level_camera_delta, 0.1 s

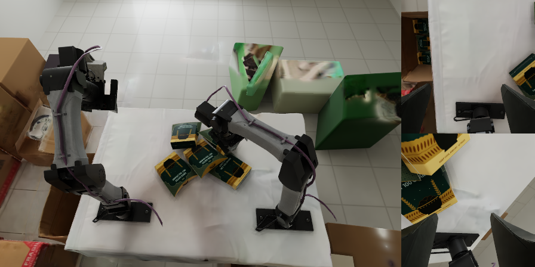R 135 798 430, 28 90 32, 77 -42 48, 65. L -343 654 493, 1 88 48, 100 1 -4, 87. Camera 959, -1 86 51, 100 1 0

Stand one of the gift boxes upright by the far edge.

R424527527518488488499
